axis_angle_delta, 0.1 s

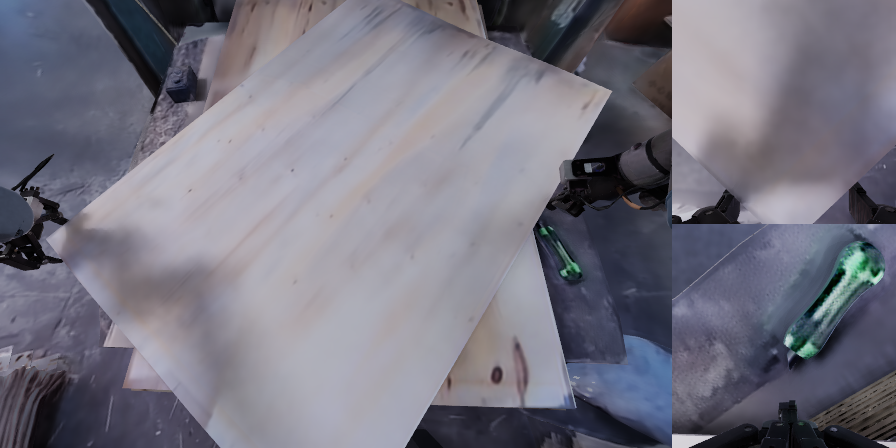R 703 -484 92, 10 14 -99, -80 60 0, 0. L 583 651 79, -1 0 -100, -99 -15 1, 87. Camera 398 8 665, 39 2 -92, 3 -100 -1

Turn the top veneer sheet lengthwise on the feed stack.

right position: 1.0 0.3 -0.1; rotation: 0.17 0.00 0.99 2.2; gripper: 0.0
left position: -2.4 -0.9 0.1; rotation: 0.00 0.00 1.00 2.0; gripper: 8.7
